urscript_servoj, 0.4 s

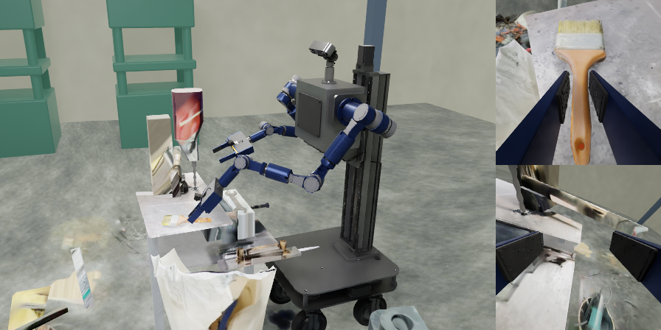R joints -137 69 119 -144 32 33 -15, 394 -402 259, 93 -1 -36, 10 -95 29, 86. L joints -120 -102 128 -70 6 63 -24, 660 128 194, 62 -20 -76, -31 -95 0, 24. Camera 982 1680 993, -32 -88 -34, -94 34 0
servoj([-2.3940, 1.2084, 2.0847, -2.5161, 0.5638, 0.5784, -0.2562]) # right
rq_move(0) # right
servoj([-2.0977, -1.7786, 2.2284, -1.2207, 0.1035, 1.1054, -0.4221]) # left
rq_move(184) # left

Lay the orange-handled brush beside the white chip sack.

rq_move(114) # left
